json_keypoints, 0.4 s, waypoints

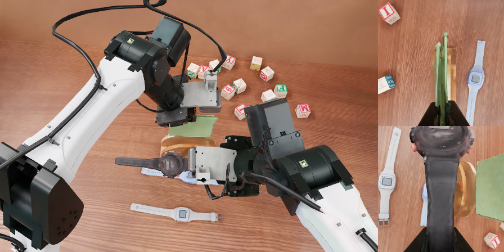R 293 -56 224, 31 50 -81, 92 7 39, 18. L 409 4 204, 11 -43 -90, -99 -9 -8, 5. Camera 40 -17 805, 50 3 -87, 10 -99 2
{"right": {"points": [255.8, -116.0, 321.0, 275.2, -57.6, 216.3, 309.8, -55.1, 230.9]}, "left": {"points": [395.7, 55.6, 311.6, 396.6, 3.0, 203.0, 421.6, 5.2, 205.1]}}

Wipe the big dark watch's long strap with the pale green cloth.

{"right": {"points": [256.2, -115.9, 321.3, 283.4, -57.1, 219.8, 301.8, -55.7, 227.5]}, "left": {"points": [394.0, 56.1, 303.4, 397.9, 4.0, 194.9, 417.7, 5.6, 196.6]}}
